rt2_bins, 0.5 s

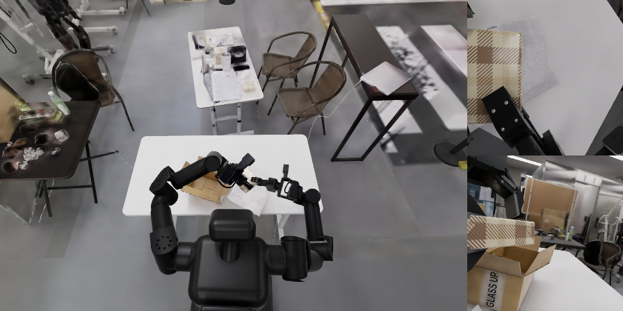R 440 -105 220, 30 94 -14, 16 -20 -97, 25. L 440 -59 226, 30 -41 -86, -77 -63 3, 107. Camera -178 -25 1359, 56 3 -83, 4 -100 -1

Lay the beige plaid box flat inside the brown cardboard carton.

0 128 128 128 128 128 128 207 132 122 115 128 128 128 0
